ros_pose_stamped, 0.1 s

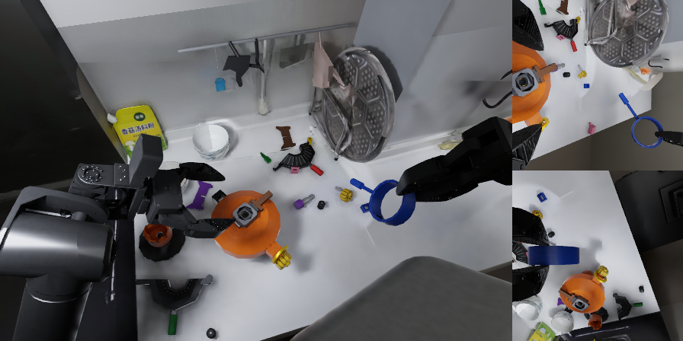R 302 -224 355, 19 41 -89, 32 83 45, 26. L 418 55 263, 1 -87 -50, -100 -1 0, 92. Camera 143 81 766, 54 -15 -83, -26 -97 0
right_pose: {position: {x: 0.3024, y: -0.2245, z: 0.3554}, orientation: {x: 0.182, y: 0.956, z: 0.225, w: 0.054}}
right_gripper: {position: 0.0258}
left_pose: {position: {x: 0.4180, y: 0.0546, z: 0.2630}, orientation: {x: 0.613, y: -0.610, z: 0.357, w: 0.353}}
left_gripper: {position: 0.0924}

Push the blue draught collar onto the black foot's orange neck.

right_pose: {position: {x: 0.3075, y: -0.1895, z: 0.3574}, orientation: {x: 0.138, y: 0.945, z: 0.294, w: 0.031}}
right_gripper: {position: 0.0000}
left_pose: {position: {x: 0.4180, y: 0.0546, z: 0.2630}, orientation: {x: 0.613, y: -0.609, z: 0.357, w: 0.354}}
